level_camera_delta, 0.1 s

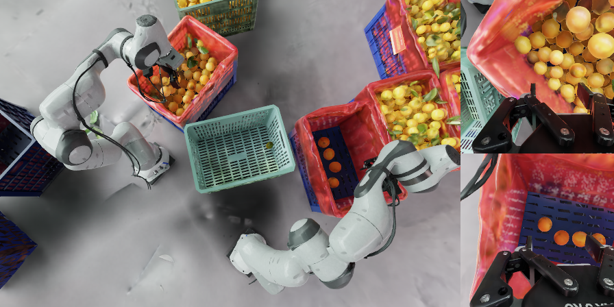R 601 1000 78, -22 97 -12, -44 1 90, 79. L -258 999 540, 8 99 -12, -18 14 98, 64. Camera 1350, 0 98 18, 100 0 0

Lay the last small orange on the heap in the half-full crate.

done
